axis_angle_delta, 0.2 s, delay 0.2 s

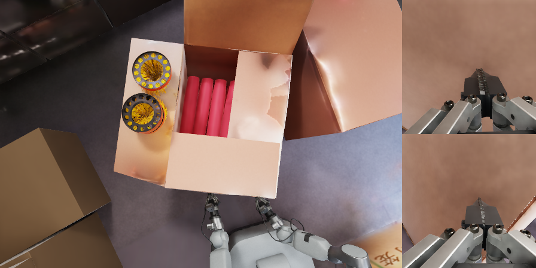R 412 14 394, 90 31 -31, 41 -86 32, 0. L 502 267 412, 93 -7 -37, 9 -92 39, 0. Camera 723 268 1794, 8 -2 -100, -24 -97 0

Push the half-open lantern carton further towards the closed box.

right position: 0.0 0.0 0.0
left position: 0.1 -0.3 0.1; rotation: -0.76 -0.25 -0.60 0.3
